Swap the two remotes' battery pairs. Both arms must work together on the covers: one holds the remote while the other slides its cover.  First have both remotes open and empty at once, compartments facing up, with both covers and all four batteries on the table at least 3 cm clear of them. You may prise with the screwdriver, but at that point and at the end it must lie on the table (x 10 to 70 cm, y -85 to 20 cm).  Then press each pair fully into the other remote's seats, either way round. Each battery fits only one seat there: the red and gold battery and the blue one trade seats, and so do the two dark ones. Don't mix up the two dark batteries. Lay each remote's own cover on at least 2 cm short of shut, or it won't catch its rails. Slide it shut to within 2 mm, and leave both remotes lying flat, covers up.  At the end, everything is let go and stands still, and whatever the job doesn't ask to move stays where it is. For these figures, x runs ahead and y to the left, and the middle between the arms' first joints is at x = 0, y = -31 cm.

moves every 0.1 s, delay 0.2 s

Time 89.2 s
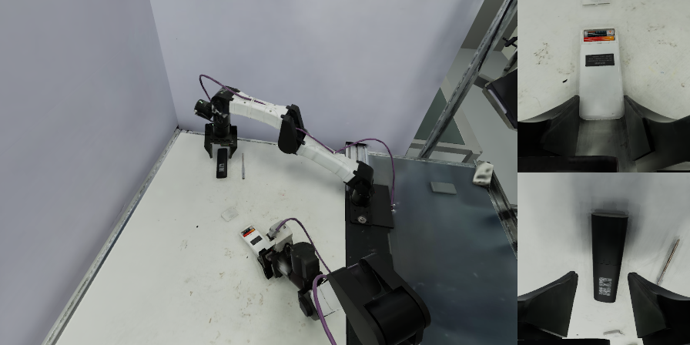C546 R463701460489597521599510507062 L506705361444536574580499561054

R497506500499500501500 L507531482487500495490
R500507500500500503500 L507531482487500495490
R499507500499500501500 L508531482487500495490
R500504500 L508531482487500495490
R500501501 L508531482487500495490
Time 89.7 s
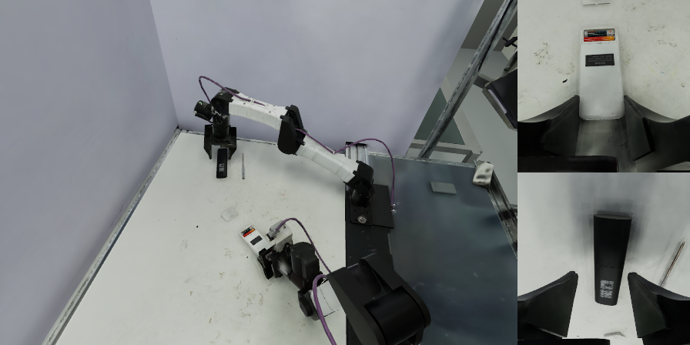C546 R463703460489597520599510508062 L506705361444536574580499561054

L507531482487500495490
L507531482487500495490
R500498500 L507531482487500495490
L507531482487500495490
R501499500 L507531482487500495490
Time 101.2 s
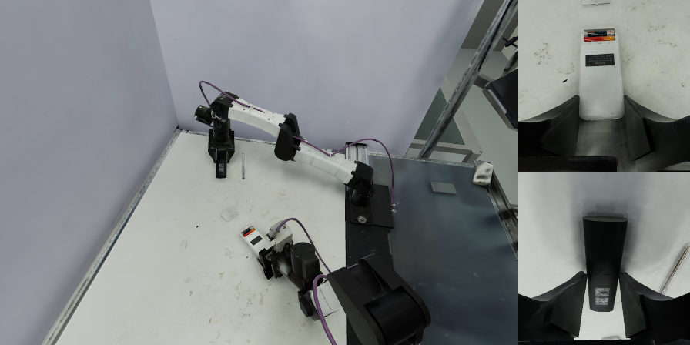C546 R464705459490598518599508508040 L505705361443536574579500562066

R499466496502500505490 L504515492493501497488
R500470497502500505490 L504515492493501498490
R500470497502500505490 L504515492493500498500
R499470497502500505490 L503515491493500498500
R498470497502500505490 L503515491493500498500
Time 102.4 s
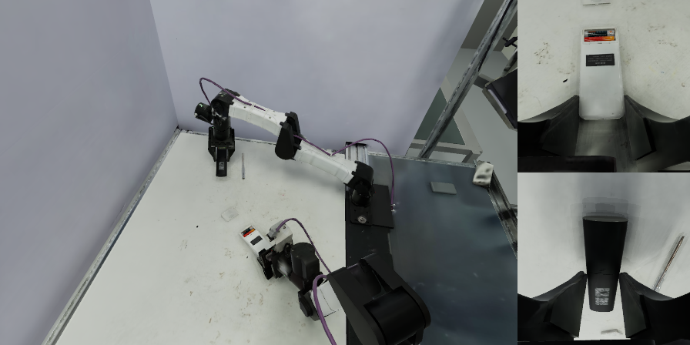C546 R464703458491598518599508509040 L506705361443536574579499561055

R496470500503500507490 L503515492493500498500
R495470500503500507490 L503515492493500498500
R495470500503500507490 L503514492493500498500
R495470500503500507490 L503514492493500498500
R495470500503500507490 L503514491493500498500
R495470500503500507490 L503514491493500498500
R495471501503500507490 L503515491493500498500
R495475501503500506490 L503515492493500498500
R496483501502500505490 L503515491493500498500
R496491502501501503490 L503515491493500498500
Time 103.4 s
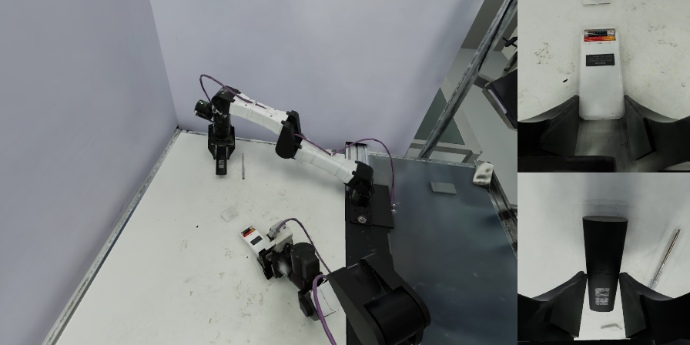C546 R464698457488597519599511509040 L506705361443536574579499561055

R497495502 L503515491493500498500
R508493488499501497490 L502512493494500498508
R509496488499500496490 L503512493494500498508
R508498489499500496490 L503512493494500498507
R504498494 L503512493494501498500
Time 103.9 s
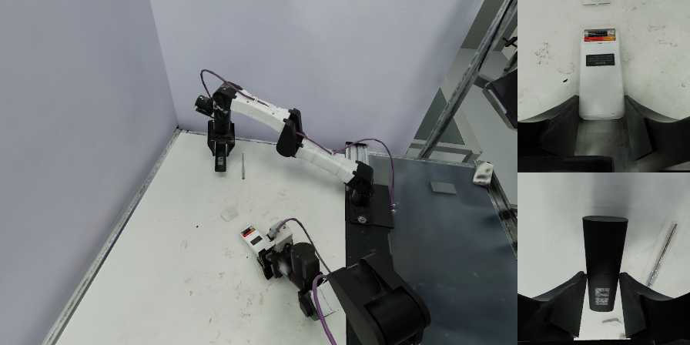C546 R465696455489598518599509510040 L505705361443536574579500561062

R502497500 L503512493494501498500
R501497503 L503512493494501498500
R501497503 L503512493494501498500
R501497503 L503512493494501498500
R501497503 L503512493494501498500
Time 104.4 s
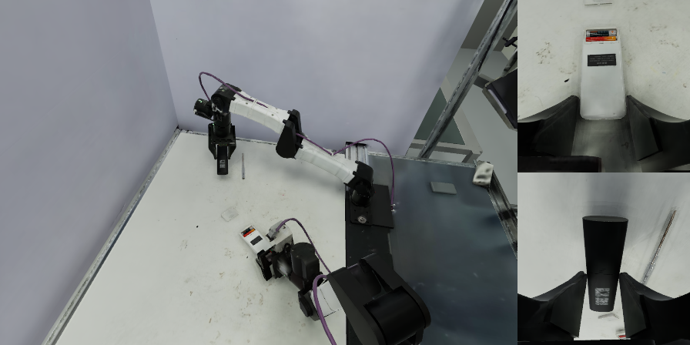C546 R466696453490598517599508510040 L505705361443536574579500561062

R501497503 L503512494494501498500
R501497503 L503512494494501498500
R501497503 L503512493494501498500
R501497503 L503512493494501498500
R501497503 L503512493494501498500
R501496503 L503512493494501498500
R501497503 L503512493494501498500
R501497503 L503512494494501498500
R501497503 L503512494494501498500
R501496503 L503512493494501498500
R501497503 L503512493494501498500
R501497503 L503512493494501498500
R501497503 L503512493494501498500
R501496503 L503512493494501498500
R501496503 L503512493494501498500
R501497503 L504512493494501498500
R501496502 L504512494494501498500
R500496502 L503512493494501498500
R498497494501497500490 L503511494495501498505
R499498495 L503511494495501498505
R499498496 L503511494495501498500
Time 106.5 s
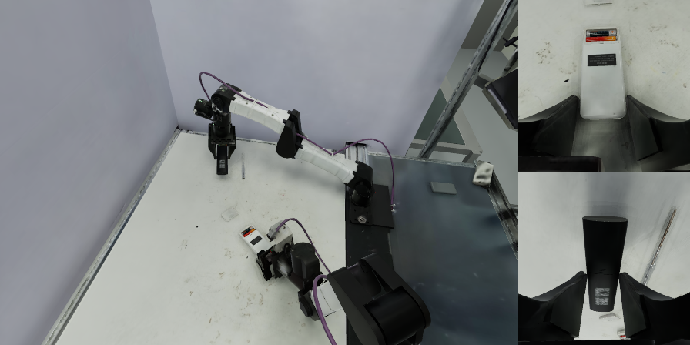C546 R466696453490598517599508510040 L505705361443536574579500562063

R499498496 L504511495495501498500
R499498497 L504511495495501498500
R499498497 L504511495495501498500
R499498498 L504511495495501498500
R500498498 L504511495495501498500
R500498498 L504511495495501498500
R499498498 L503511495495501498500
R499498498 L503511495495501498500
R500498498 L503511495495501498500
R499498498 L504511495495501498500
R499498498 L504511495495501498500
R500498498 L504511495495501498500
R499498498 L504511495495501498500
R499498498 L504511495495501498500
R499498498 L504511495495501498500
R500498498 L503511495495501498500
R500498498 L503511495495501498500
R500498498 L503511495495501498500
R499498498 L504511495495501498500
R499498498 L504511495495501498500
R499498498 L504511495495501498500
R500498498 L504511495495501498500
R500498498 L503511495495501498500
R500498498 L503511495495501498500
R504497488500497497490 L503510495495501498500
R504497488500497497490 L504510496495501498500
R504498489500497497490 L504510495495501498500
R505498491500498497490 L504510495495501498500
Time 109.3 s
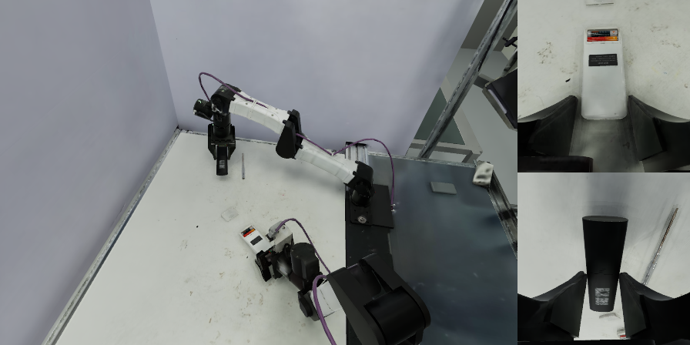C546 R465695451490598517599508511040 L505705361442536574579500562067

R507498495500498497490 L503510495495501498500
R507498497500499496490 L503510495495501498500
R507498497500499497490 L504510495495501498500
R507500497500499496490 L504510495495501498500
R508505497499499495490 L504510495495501498500
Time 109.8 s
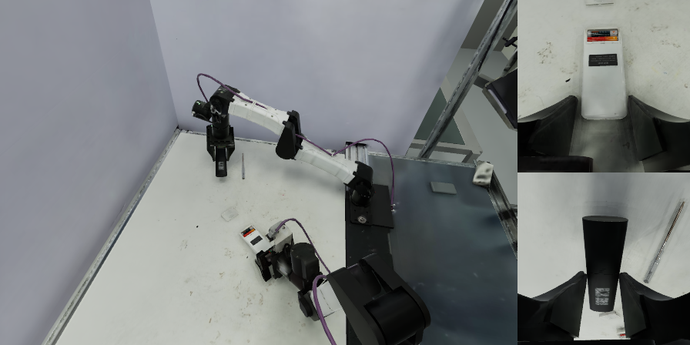C546 R465694450489598518599509512040 L505705361442536574579500562067

R508508497499499495490 L503510495495501498500
R508508496499499495490 L503510495495501498500
R508508496499499495490 L503510495495501498500
R508508496499499495490 L504510496495501498500
R508508496499499495490 L504510496495501498500
R508508497499499495490 L504510496495501498500
R508508497499499495490 L503510495495501498500
R508508496499499495490 L503510495495501498500
R508508496499499495490 L503510495495501498500
R508508496499499495490 L504510495495501498500
R508508496499499495490 L504510496495501498500
R508508496499499495490 L504510495495501498500
R508508496499499495490 L503510495495501498500
R508508497498499495490 L503510495495501498500
R508508497498499495490 L503510495495501498500
R508508497498499495490 L504510495495501498500
R508508498498500495490 L504510495495501498500
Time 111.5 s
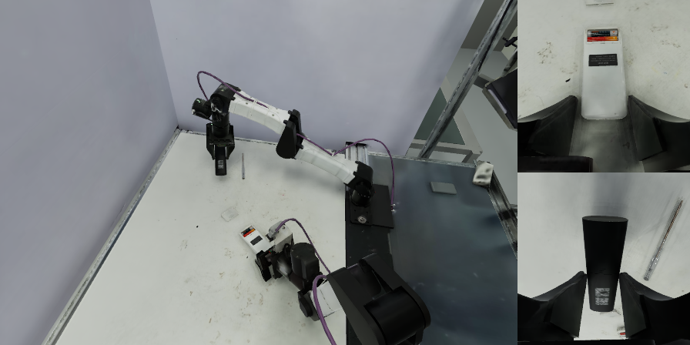C546 R464693450488598519599509512040 L505705361442536574579500562067

R508508498498499495490 L504510495495501498500
R508507497498499495490 L503510495495501498500
R507506496498499495490 L503510495495501498500
R507503495498499495490 L503510495495501498500
R506501492498498495490 L504510496495501498500
R506501489498498495490 L504510496495501498500
R505506487498497495490 L504510495495501498500
R505512485498497495490 L503510495495501498500
R508515484498497494490 L503510495495501498500
R512514482498497494490 L503510495495501498500
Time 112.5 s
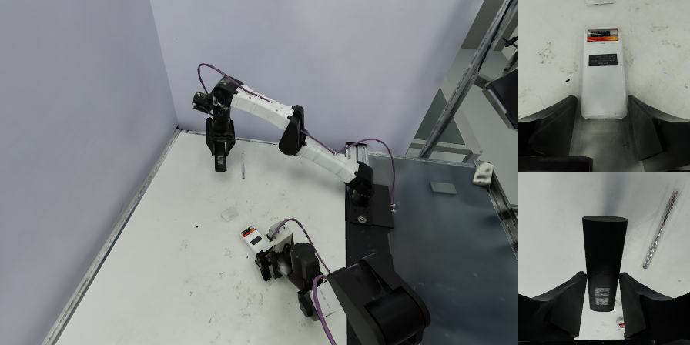C546 R465685447485597519598513515040 L505705361442536574579500562067

R521519480497497491490 L504510495495501498500
R528519478497497491490 L504510496495501498500
R534518476497497493490 L504510495495501498500
R533515477499497499490 L503510495495501498500
R515509481502497510490 L503510495495501498500
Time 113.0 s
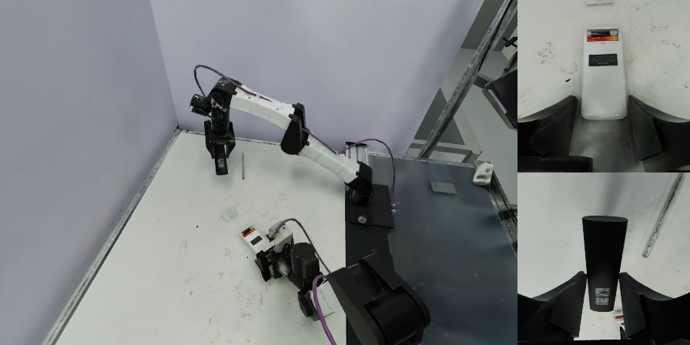C546 R472685440496599516598501519040 L505705361442536574579500562067

R504514484502497512490 L503510495495501498500
R505528484501498508490 L504510495495501498500
R514540484499498503490 L504510495495501498500
R519541485 L504510496495501498500
R518535487499499502490 L503510495495501498500
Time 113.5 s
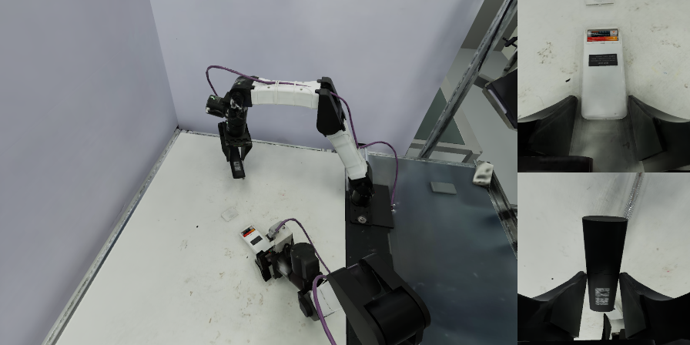C546 R483681432487598518597509523040 L505705361442536574579500562067

R515530489499499503490 L503510495495501499500
R512529490 L503510495495501498500
R509531492 L504510495495501498500
R506532495 L503510495495501498500
R504533496 L504510495495501498500
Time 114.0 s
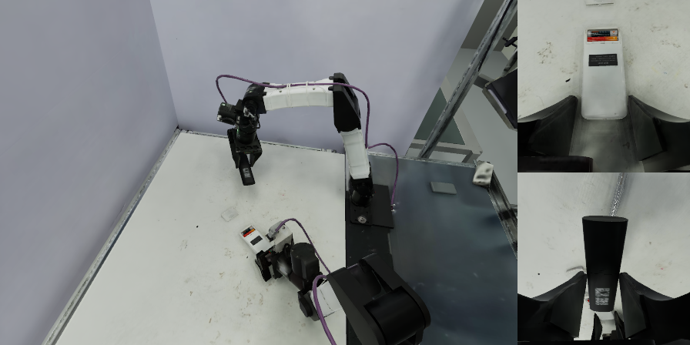C546 R488681429483597518596513525040 L505705361442536574579500562067

R504532497 L504510495495501498500
R505531497 L504510496495501498500
R506532496498501498490 L503510495495501498500
R506532496498501497490 L503510495495501498500
R506532496498500497490 L503510495495501498500
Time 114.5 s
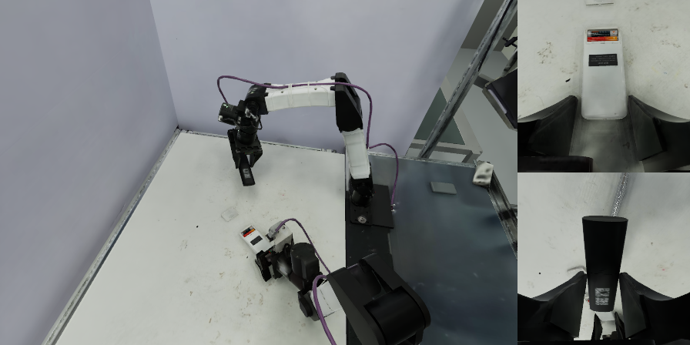C546 R487682429482597518596513525040 L505705361442536574579500562067

R506531496498500497490 L504510496495501498500
R506531497498500497490 L504510496495501498500
R506531497498500497490 L504510495495501498500
R506531497498500497490 L503510495495501498500
R506531497498500497490 L503510495495501498500
R506530497498500497490 L503510495495501498500
R506529496498500497490 L503510495495501498500
R505525497498500498490 L504510496495501499500
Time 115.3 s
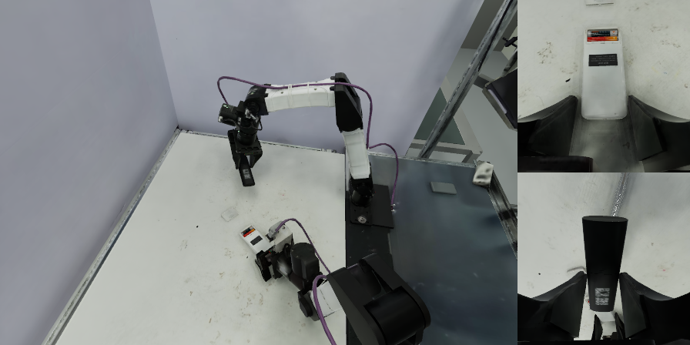C546 R488683429482597518596513525040 L505705361442536574579500562067

R504522497 L504510495495501498500
R505523497498500498490 L504510495495501498500
R506522497498500497490 L502510495495501499500
R506521497498500497490 L503510495495501499500
R506521497498500497490 L503510495495501498500
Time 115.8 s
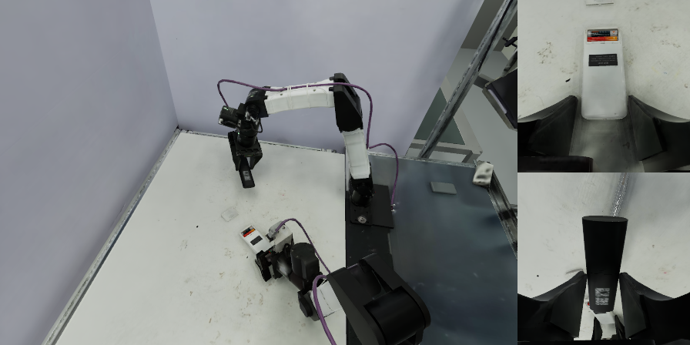C546 R487684429481597518596514525040 L505705361442536574579500562067

R506521497498500497490 L503510495495501498500
R506521497498500497490 L503510495495501498500
R506521497498500497490 L504510495495501498500
R506521497498500497490 L504510496495501498500
R506520497498500497490 L504510495495501498500
R505516497498500498490 L503510495495501498500
R503510498 L503495495495501498500
R501506498 L504480495495501498500
